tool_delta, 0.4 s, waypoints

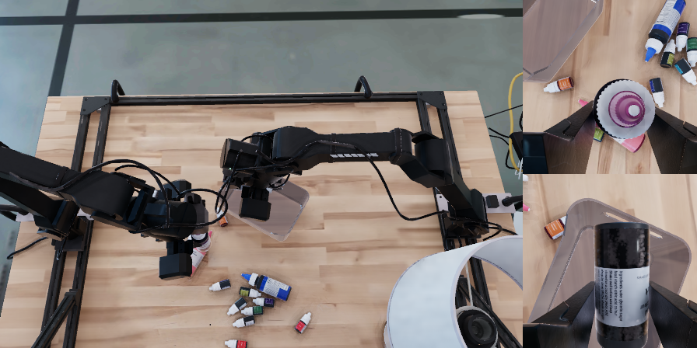R -29 896 379, -31 94 17, 13 -14 98, 34. L -138 849 242, 44 90 4, 7 1 -100, 32. Camera 1023, -1 91 41, 100 1 0

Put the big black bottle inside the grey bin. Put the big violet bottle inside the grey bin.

R483496555500489496467 L500500500500500500468
